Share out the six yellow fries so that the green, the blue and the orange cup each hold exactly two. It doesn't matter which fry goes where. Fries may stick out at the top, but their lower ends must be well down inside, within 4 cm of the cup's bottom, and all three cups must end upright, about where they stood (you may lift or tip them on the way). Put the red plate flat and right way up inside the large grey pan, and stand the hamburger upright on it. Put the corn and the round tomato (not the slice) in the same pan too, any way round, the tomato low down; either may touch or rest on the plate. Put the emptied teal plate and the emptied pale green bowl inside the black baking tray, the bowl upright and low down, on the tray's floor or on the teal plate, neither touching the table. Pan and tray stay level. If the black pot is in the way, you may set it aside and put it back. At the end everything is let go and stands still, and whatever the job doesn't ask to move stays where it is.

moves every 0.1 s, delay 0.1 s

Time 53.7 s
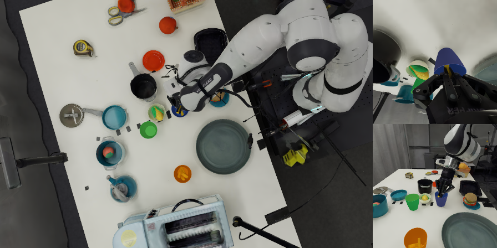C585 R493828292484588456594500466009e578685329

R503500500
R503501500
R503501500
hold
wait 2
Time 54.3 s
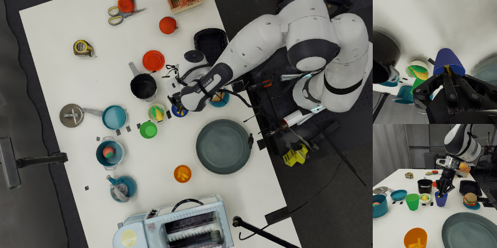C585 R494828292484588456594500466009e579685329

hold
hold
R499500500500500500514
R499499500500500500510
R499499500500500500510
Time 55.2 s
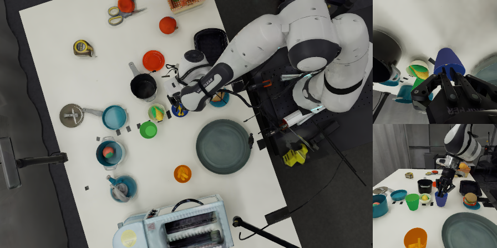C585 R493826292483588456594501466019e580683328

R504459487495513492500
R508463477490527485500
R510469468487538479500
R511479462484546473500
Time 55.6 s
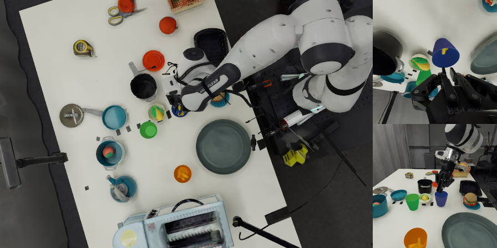C585 R493815287483587454583487446019e585678324

R510486460483549470500
R509492462482550468500
R507496464482551467500
R507499465481551466500
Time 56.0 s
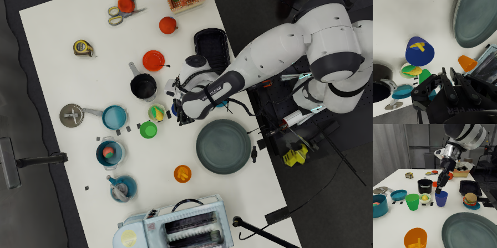C585 R496811276484584449545460420019e587676320

R506500466481551465500
R505501466481550464500
R504502466481550463500
R503503465481549461500
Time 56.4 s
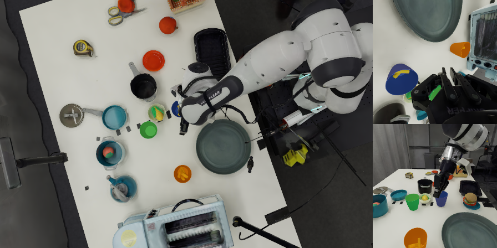C585 R498811265485580442476440424019e587676316

R503505463481548460500
R501507462481547459500
R500508461481547459500
R498509458481547458500
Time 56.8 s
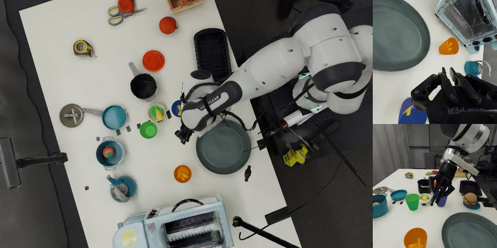C585 R501810256486577437429448453019e587676314

R498510456481546457500
R497512456482541460500
R496513456484537464500
R494515463487526474500
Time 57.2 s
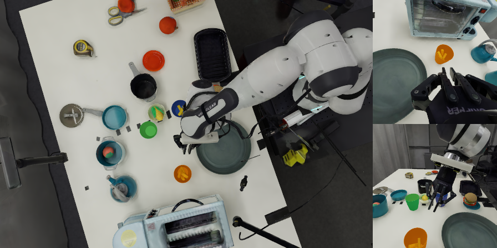C585 R503812244487572431401484502019e584679310

R493518470491517483500
R492515480494510490500
R491513488496506494500
R491509493497504497500
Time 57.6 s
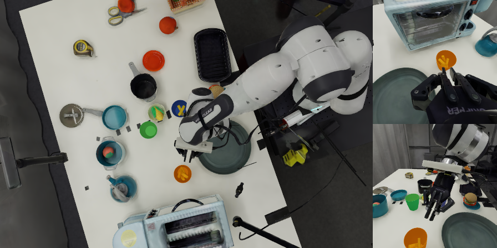C585 R504815237488570429401498514019e581681309

R491507494498503498500
R492506495498503499500
R493506495498503499500
R494506495498502499500
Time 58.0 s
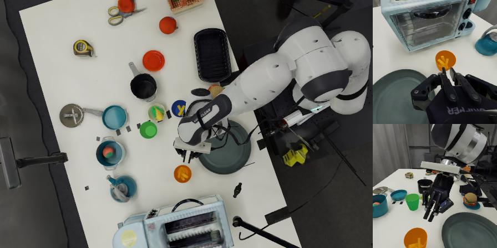C585 R503815237488569429401499516019e580682309

R496505497
R497503498
R498501500
R499499501
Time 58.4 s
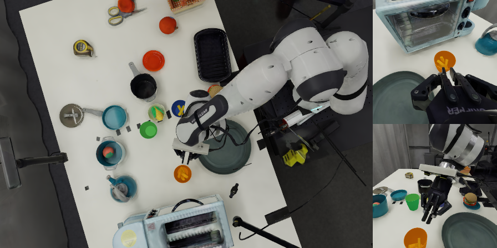C585 R502817236488568428402501517019e578684309

R500498502
R501498502
R501498501
R502499501
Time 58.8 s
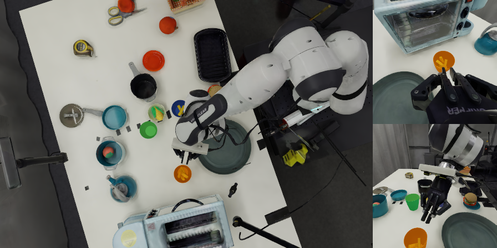C585 R501817236487568428402501518019e578684309

R502499500
R502499501
R502499501
R502499501
R502499501
R502499501
R502499501
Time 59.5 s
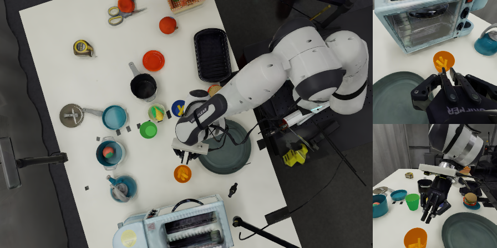C585 R501817236487568428402500517019e578684309

R502499501
R502499501
R502499501
R501502496502500499540
R499505491504500499540
R498509487507500499540
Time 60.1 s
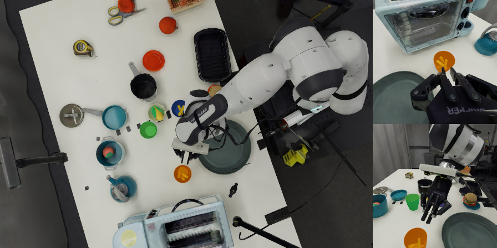C585 R501817236487568428401500517030e578684309

R497512483509500498540
R496514481510500497540
R493516481509501497540
R490519482507501498532
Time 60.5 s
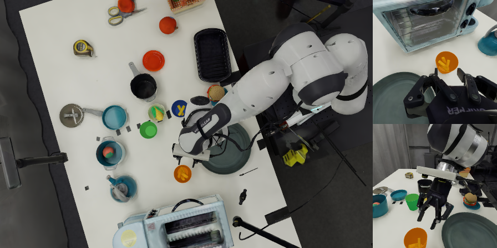C585 R503818231488574434401499516066e578684305

R489522484504501498523
R488525485503501498514
R487526485502501498505
R487529483
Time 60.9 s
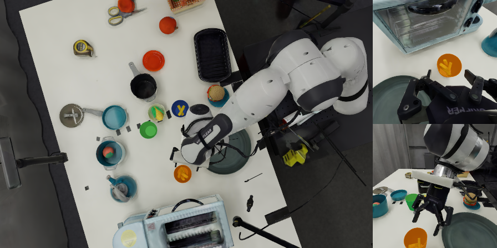C585 R503821227489576436401499516089e576687302

R487531480
R487530481
R488529482
R489523487
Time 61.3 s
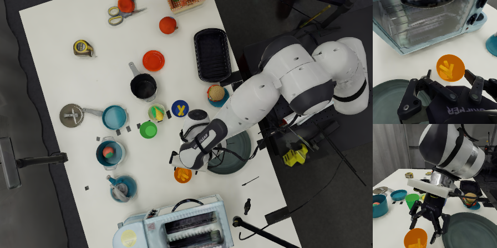C585 R502826224489576436401500516089e573691300

R489518491
R490513494
R491511496
R492510496
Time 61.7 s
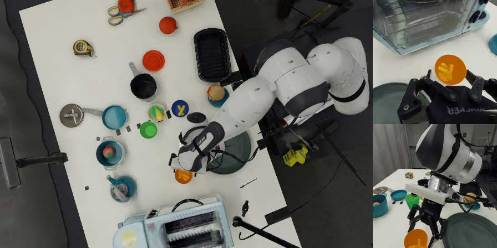C585 R501829222489576436401500516089e571694299

R493510497
R494510497
R496508498
R497505498
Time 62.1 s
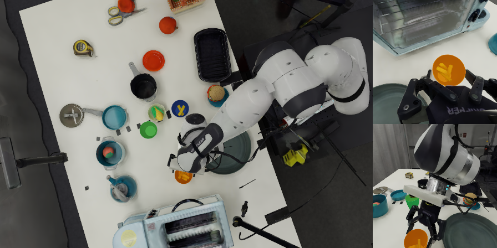C585 R500831221489577437401500517089e570695298

R498501499
hold
R500498501
R501498501
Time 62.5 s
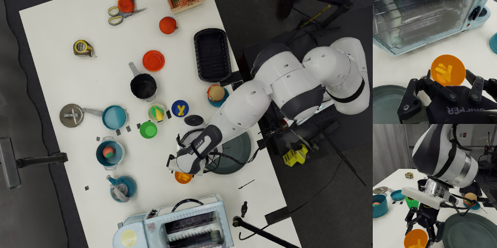C585 R499832221489577437401500517089e569697298

R502498501
R502498501
R502498501
R502498501
R502498501
R502498501
R502498501
R502498501
R502498501
R502498501
R502499501
R502499501
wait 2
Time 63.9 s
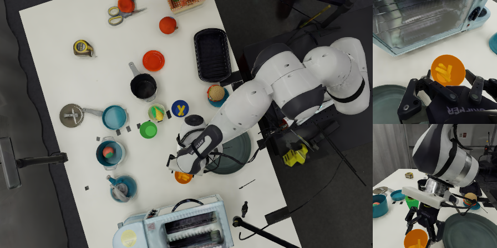C585 R499831221489577437401500517089e570696298

hold
hold
hold
R500500500500501500460
R500500500500501500460
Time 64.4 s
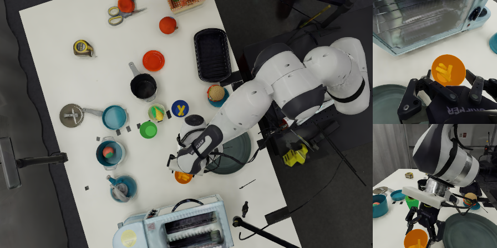C585 R499831221489577437401500517087e570696298

R500499500500501500460
R499499500500501500460
R499489500500500500460
R498478499500500500460
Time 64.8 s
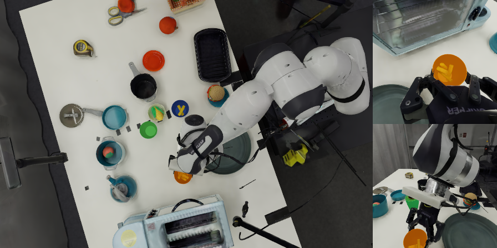C585 R499831221489577437402500517075e571695298

R503461503504498504460
R509447507508495507490
R529451521521488514490
R546459533533482521490
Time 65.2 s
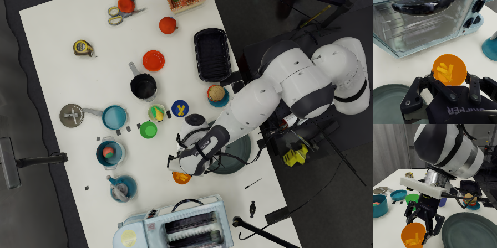C585 R499820223486580441401493514075e578688296

R559475540542477523490
R551484530533481517490
R544491527529483515490
R533494524524485513490
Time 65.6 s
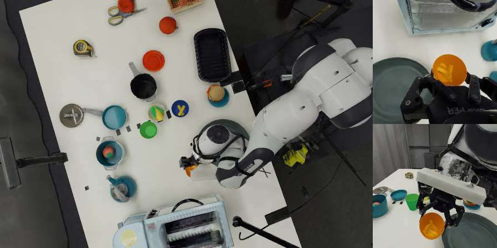C585 R511815231479592466404474491075e592677290

R527500525523486511490
R525501520522486509490
R520498512518488508490
R521501511519487507490
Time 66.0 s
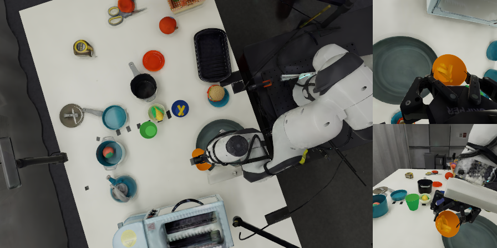C585 R521816241472595487410470469075e606673282

R519499511520486508490
R513498508517488507490
R518505513523485506490
R514504512523485506490
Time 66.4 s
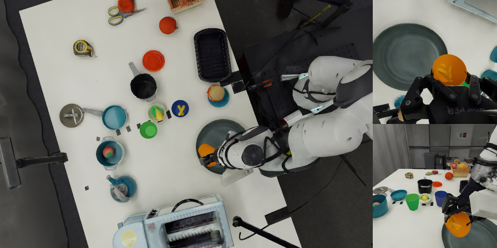C585 R529816245468595500415472455075e618673275

R522509522535480508490
R522518521539478508490
R519527520542476508490
R504527511534480508490
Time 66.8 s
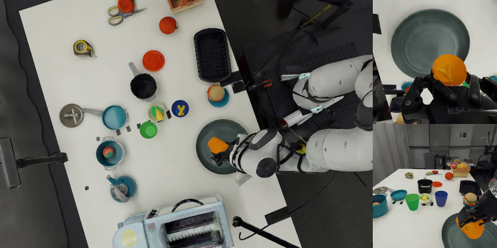C585 R541822253466591523426488434075e632678264

R490523506527485508490
R483516498523490512490
R483510490522493516490
R486504484520494519490
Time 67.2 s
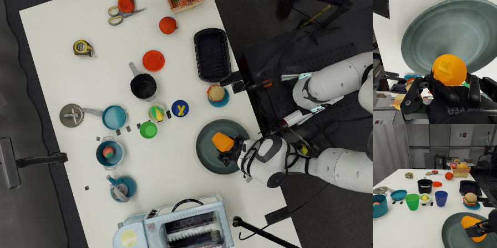C585 R543829258457581540432499427075e645692251

R489501481519494520490
R489498481517494518490
R488496483515495516490
R488495483512495512490
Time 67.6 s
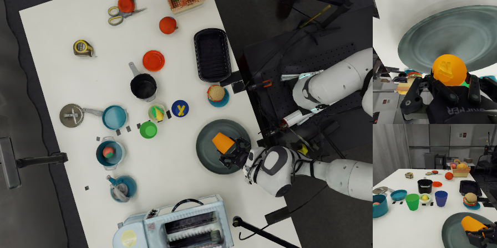C585 R543830257444566550433500426075e658705245

R488496484509496510490
R490497484507496506490
R492498484505496504490
R493499484504496502490
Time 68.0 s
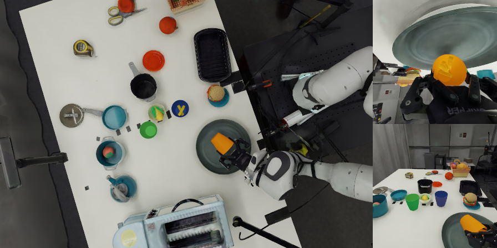C585 R542829257440560553433499425075e664712244

R495500484503497501490
R496500484503497501490
R496500486502497501490
R497500491502497501490
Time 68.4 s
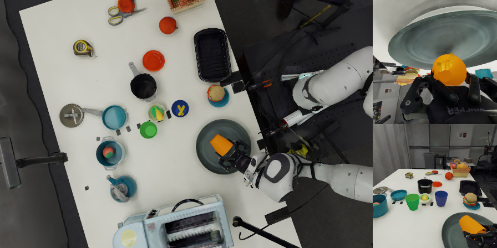C585 R541829254438558553434499425075e665714243

R498500496
hold
hold
hold
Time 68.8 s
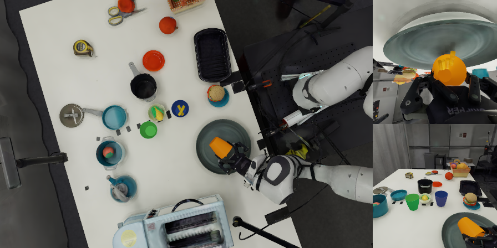C585 R540829253437556553436499423075e666715243

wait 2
R501499500501500500490
R502499500502500501490
R502498500502500502490
R502498499503500503490
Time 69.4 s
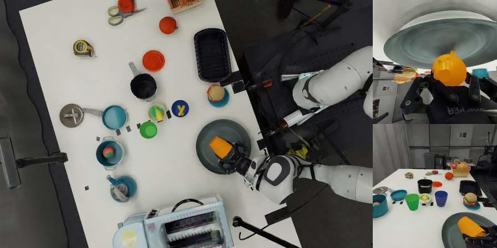C585 R541829253437556554436501423075e666716243

R501499499502500503490
R499499499501500503490
hold
hold
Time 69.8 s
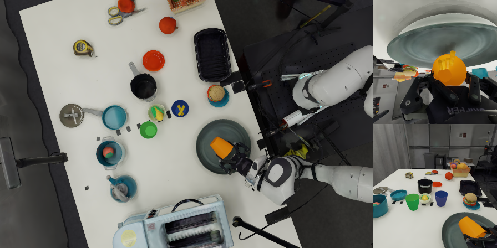C585 R541828253436554554436502423075e668717243

hold
hold
hold
hold
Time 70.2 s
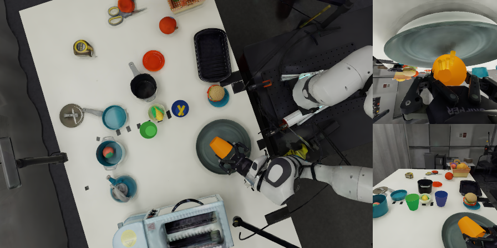C585 R540828253435553554436500423075e668718243

hold
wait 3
R501500500501500501490
hold
R501500499502500502490
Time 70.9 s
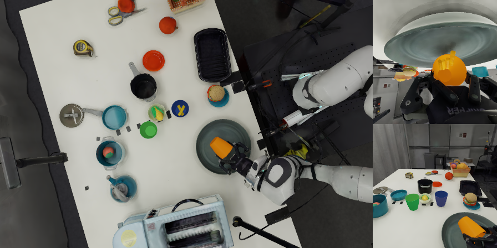C585 R541828253435552555436500423075e668718243

R501500499503500503490
R500500499502500502490
hold
hold
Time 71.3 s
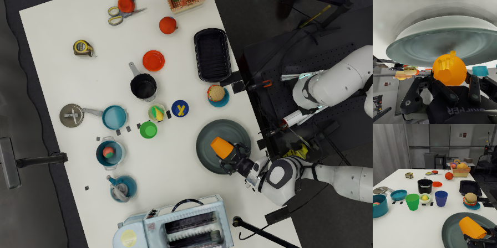C585 R541828252434550556436500423075e670719243

hold
hold
hold
hold
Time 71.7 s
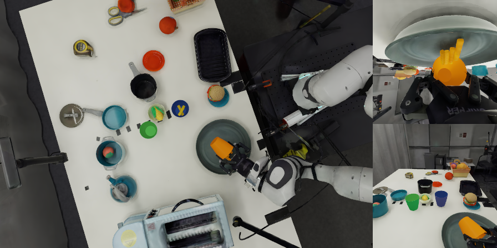C585 R541828253434550556436500423075e670720243

hold
hold
hold
R501501509495500495490
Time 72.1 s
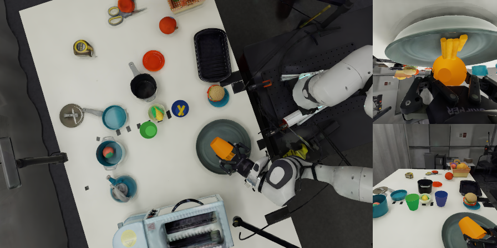C585 R541828252434550556436500423075e669720243

R503503517491500490490
R501501525488500486490
R501499530486500482490
R500490524483500479490
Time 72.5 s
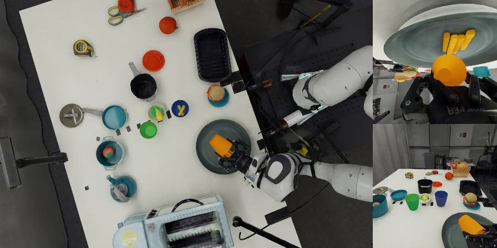C585 R539828258436556553436499423075e665714244

R500484517481500477490
R503473507484500481490
R506466500488500485490
R497466483478503489490
